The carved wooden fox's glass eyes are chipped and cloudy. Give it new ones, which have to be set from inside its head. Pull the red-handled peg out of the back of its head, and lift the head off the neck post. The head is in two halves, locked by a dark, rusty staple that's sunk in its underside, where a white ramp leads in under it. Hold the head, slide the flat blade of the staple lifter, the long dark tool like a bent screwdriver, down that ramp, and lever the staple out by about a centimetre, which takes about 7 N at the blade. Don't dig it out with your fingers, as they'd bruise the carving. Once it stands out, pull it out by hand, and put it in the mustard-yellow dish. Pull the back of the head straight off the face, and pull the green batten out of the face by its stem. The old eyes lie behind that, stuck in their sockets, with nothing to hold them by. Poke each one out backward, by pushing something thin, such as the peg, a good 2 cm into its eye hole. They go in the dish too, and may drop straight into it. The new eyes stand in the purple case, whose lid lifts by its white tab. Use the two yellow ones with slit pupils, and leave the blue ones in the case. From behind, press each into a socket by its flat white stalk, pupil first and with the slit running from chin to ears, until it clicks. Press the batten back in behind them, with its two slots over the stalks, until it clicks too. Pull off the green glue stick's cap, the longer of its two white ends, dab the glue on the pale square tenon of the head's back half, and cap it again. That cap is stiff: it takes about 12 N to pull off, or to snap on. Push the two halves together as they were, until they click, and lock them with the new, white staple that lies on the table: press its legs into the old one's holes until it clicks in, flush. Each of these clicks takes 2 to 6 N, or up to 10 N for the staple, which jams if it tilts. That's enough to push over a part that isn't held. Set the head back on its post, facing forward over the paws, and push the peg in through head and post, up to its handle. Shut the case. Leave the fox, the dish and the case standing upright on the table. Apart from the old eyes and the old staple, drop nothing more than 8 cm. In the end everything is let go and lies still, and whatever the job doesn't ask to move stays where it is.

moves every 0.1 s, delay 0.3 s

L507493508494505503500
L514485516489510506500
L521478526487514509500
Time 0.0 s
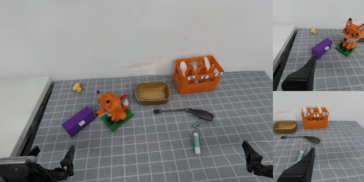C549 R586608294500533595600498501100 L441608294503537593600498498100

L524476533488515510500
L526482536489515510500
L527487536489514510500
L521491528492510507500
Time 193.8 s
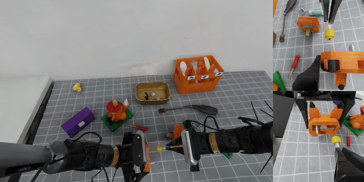C549 R523628297420559512497477597003 L506633292564575518502522402082

L507495506
L505496506
L504496506
L504496505
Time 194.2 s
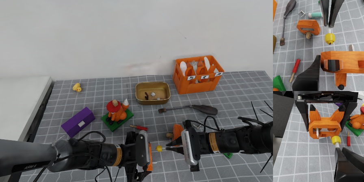C549 R523628297420559512497477597003 L508633293564574518500523403082

L504496505
L503497504
L501498503
hold
hold
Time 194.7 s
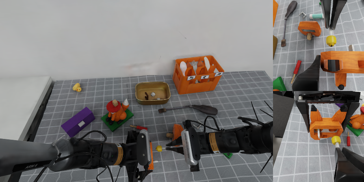C549 R523628297420559512497477597003 L508632293565574519501524403082

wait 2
R499500500
R498500501500499501498
R497500501
R497500501500500502498
R494500500
R492500500
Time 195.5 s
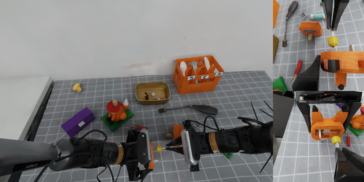C549 R523628298420559512497477597003 L509632294565574519501525403082

R490500499
R490499500
R490499501
R491500501
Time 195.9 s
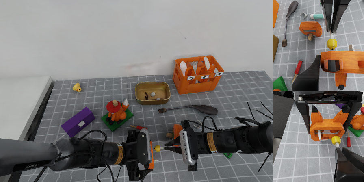C549 R521628298420559512497477597003 L509632294565574519501525403082

R493502501
R495502501
R496502501
R496501501
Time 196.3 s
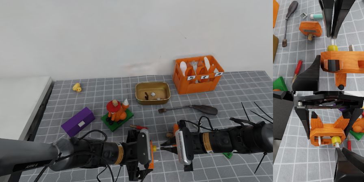C549 R518628298419558511497477597003 L509632294565574519501525403082

R496501500
R496501500
R493501501
R490501501
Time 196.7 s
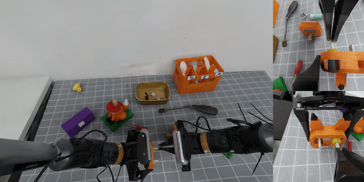C549 R517628298419558511497477597003 L509632294565574519501525403082

R488500501
R490499500
R490498499 L503498499
R488498498 L504497498
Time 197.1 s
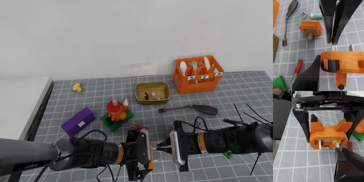C549 R515629298420559512497477597003 L508632294564575520501525403082

R486497498 L505497498
R485497498 L506496498
R489498499 L505497499
R494499500
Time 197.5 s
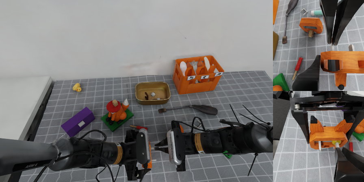C549 R513629298421560513498477597003 L507633294563575520502524403082

R495498499 L502498500
R495498499 L503498500
R495498499 L503498500
R495498499 L502498500
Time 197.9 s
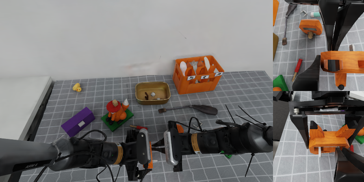C549 R511629298420559512498477597003 L508633294563575520502524403082

R495498499 L502498500
R496498499 L503498499
R496498499 L503498499
R496498499 L503498499
R496498499 L503498499
R496497499 L503498499
R497497499 L503497499
R497497499 L503497499
R497497499 L503497499
R501497500 L503497499
R507497500 L503498499
R506497500500499501514 L503498500
R505498500500500501512 L502498500
R504498500500501501507
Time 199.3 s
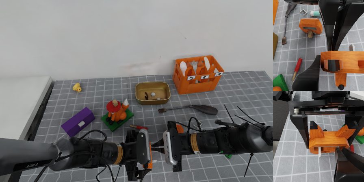C549 R511630298420559512497477597003 L507633294563575520502524403082

R504498501 L493506500499498504490
R504498500 L493506500500499503490
R504498500 L493506501500499503490
R509496500 L493506501500499503490
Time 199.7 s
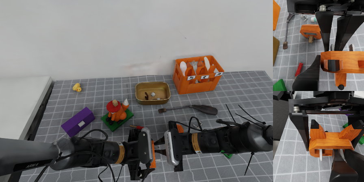C549 R512629298420559511496476597014 L510631294566572519501525403082

R516494500 L494505501499498503490
R521493500 L494505501499498503490
R523495501 L494505501499498503490
R533499500501501494500 L486506500499498503490
R542504498503500490500 L479506499498497502490
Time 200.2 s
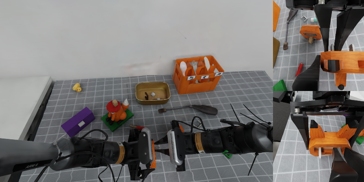C549 R514627298419557512497476597014 L510631294566572519500525403082

R540507497504500489500 L479505499498497501490
R539514500507500485500 L483503500498496500490
R539519502509501482500 L487501500497496499490
R540523505511501479507 L489501500497496499490
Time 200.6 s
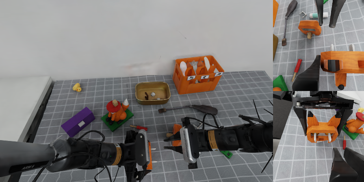C549 R522624299420558513496473596014 L506632293564574519501524403082

R540524506512501478507 L490501500496496499490
R538524507512500477508 L490501499496495499490
R537523507511500477505 L490501499496495499490
R535522507510500476506 L489501499497495499490
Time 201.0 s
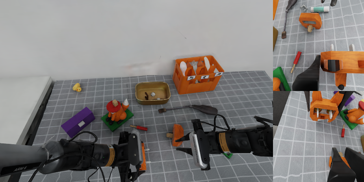C549 R533628299430568520491464593018 L502633293563575520504522403082

R534521506510500476505 L488501499497495499490
R533519506509500476506 L488501499497495499490
R534518505507500476505 L489501499496495499490
R534516504506500475506 L489502498496495500490
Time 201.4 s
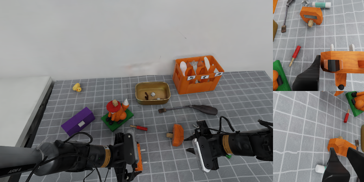C549 R544634302448580529479455587028 L498634293561576520510518402082

R533514504505499475505 L489503498496495500490
R534510504504499474506 L489505498496495499490
R534507504504499474505 L488506498496495499490
R535504503502498473500 L489505498496496499490
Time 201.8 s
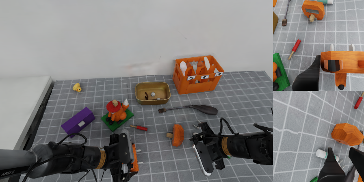C549 R551638304464587534468455583035 L495634292560577521514515402082

R535502502500498473500 L490504498496495499490
R535500500498498473500 L489503498496495500490
R536499498497498473500 L488503498496495500490
R539498497495497473500 L488501499497494500490
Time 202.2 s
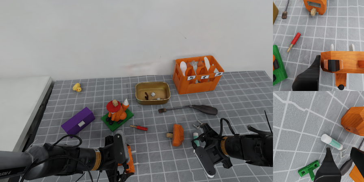C549 R559640305486592537454461580040 L491636292559578521519512402082

R541497496494497473500 L488500499497494500490
R541498495493497473500 L489504498497494500490
R539499495492497475500 L489507498496495500490
R532500496493498480500 L492507498497497500490
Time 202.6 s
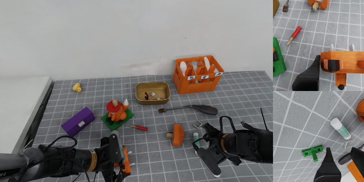C549 R568638306507593535443475578040 L488636291558579521524509403082

R524502496495499485500 L496511498497498500490
R519504497497500489500 L499514497496499500490
R517505498498501491500 L499514498496499499490
R516504498498501492500 L500512498497499499490
